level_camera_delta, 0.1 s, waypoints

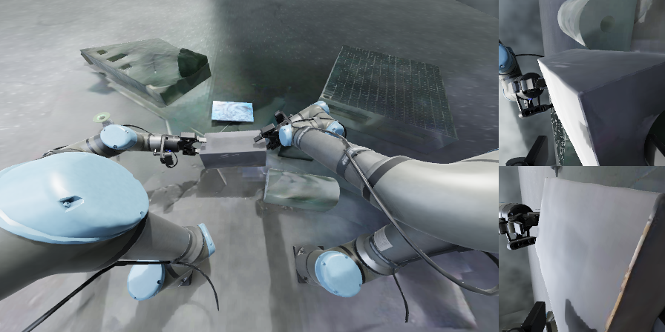R 46 529 392, -86 42 -30, 42 91 7, 88. L -195 535 392, 94 30 13, -31 95 2, 88. Camera 775, 1 88 47, 100 -1 0

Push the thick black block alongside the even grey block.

R492508500498500499500 L495507500501500500499
